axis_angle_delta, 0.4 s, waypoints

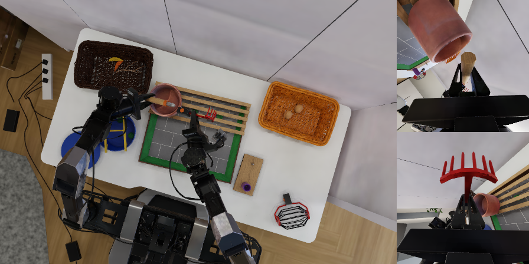R 485 0 300, 90 32 -29, -14 -42 -89, 8. L 509 167 209, 55 -67 -50, 80 24 55, 19. Camera 395 -37 1415, 3 1 -100, 27 -96 0

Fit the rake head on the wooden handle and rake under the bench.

right position: 1.4 0.9 -0.4; rotation: -0.45 -0.44 -0.78 0.2; gripper: 0.0
left position: 0.0 0.0 0.0; gripper: 0.0
